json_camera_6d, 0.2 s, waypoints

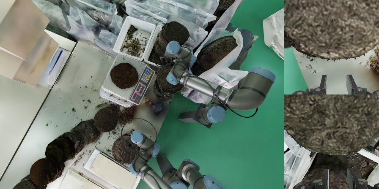R 200 -271 1251, 4 5 100, -99 11 4, 33. L -32 330 1247, -2 26 97, -71 -69 16, 33. Camera 1415, 0 -17 -99
{"right": {"position": [0.200, -0.271, 1.251], "rotation": [0.110, 0.992, -0.055, -0.993, 0.112, 0.037], "gripper": 0.033}, "left": {"position": [-0.032, 0.330, 1.247], "rotation": [-0.706, 0.681, -0.196, -0.708, -0.686, 0.165], "gripper": 0.033}}

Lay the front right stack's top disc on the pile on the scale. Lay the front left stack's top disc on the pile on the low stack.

{"right": {"position": [0.206, -0.274, 1.254], "rotation": [0.076, 0.995, -0.071, -0.996, 0.078, 0.032], "gripper": 0.032}, "left": {"position": [-0.032, 0.330, 1.247], "rotation": [-0.705, 0.681, -0.197, -0.708, -0.686, 0.166], "gripper": 0.033}}
